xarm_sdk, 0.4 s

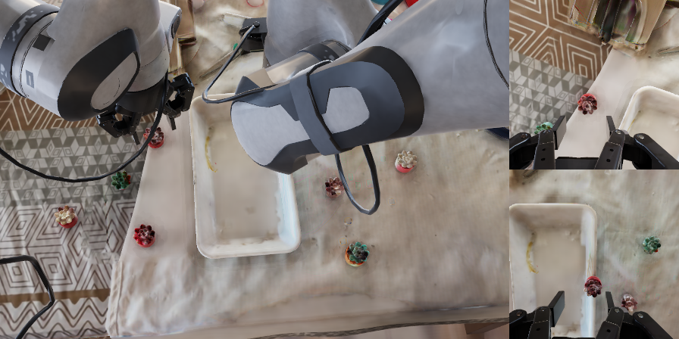R 387 -98 94, -2 1 -100, 3 -100 -1, 54. L 438 98 63, 0 0 -100, 35 -94 0, 54. Camera 17 -6 849, 40 -5 -92, -8 -100 2
right.set_servo_cartesian([386.6, -97.9, 94.4, -179.2, 0.9, 1.9])
right.set_gripper_position(523)
left.set_servo_cartesian([437.9, 97.6, 63.4, 180.0, 0.0, 20.7])
left.set_gripper_position(520)

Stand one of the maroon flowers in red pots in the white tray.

right.set_servo_cartesian([381.1, -107.7, 89.2, -180.2, 0.1, 1.8])
right.set_gripper_position(518)
left.set_servo_cartesian([437.9, 97.5, 63.4, 180.0, 0.1, 20.7])
left.set_gripper_position(516)
